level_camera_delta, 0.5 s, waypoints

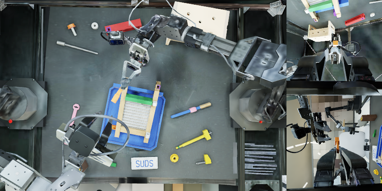R -45 593 56, -50 -8 -86, -2 100 -8, 5. L -93 557 -30, 40 57 71, -87 1 48, 25. Camera 859, 2 100 5, 100 -2 0

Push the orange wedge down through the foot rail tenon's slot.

R500503498499500501495 L520532542502501499499
